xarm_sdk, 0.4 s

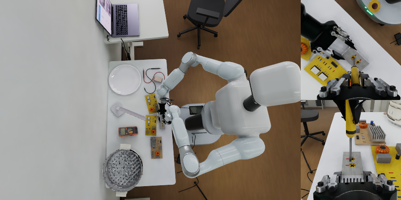R 426 7 14, 2 87 -50, 100 -2 0, 44. L 423 22 131, 15 15 -98, -69 73 0, 17. Camera 544 132 1452, -1 -23 -97, -100 6 0
right.set_servo_cartesian([425.5, 7.1, 14.1, 179.7, -60.1, 89.0])
right.set_gripper_position(451)
left.set_servo_cartesian([422.8, 21.9, 130.8, 179.9, 12.3, -136.7])
left.set_gripper_position(172)

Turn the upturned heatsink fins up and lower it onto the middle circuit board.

right.set_servo_cartesian([425.5, 7.2, 14.1, 179.6, -60.1, 89.0])
right.set_gripper_position(0)
left.set_servo_cartesian([426.9, 25.9, 131.6, 180.0, 13.0, -136.5])
left.set_gripper_position(23)
